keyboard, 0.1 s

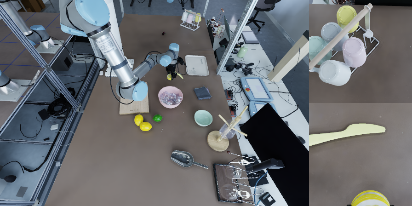R 147 942 958, 0 100 -1, 50 0 -87, 59. L 343 746 1933, 25 97 7, 0 7 -100, 88. Camera 1002, 0 82 58, 100 0 0

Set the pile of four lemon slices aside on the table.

R> d2 f3 w3 x14
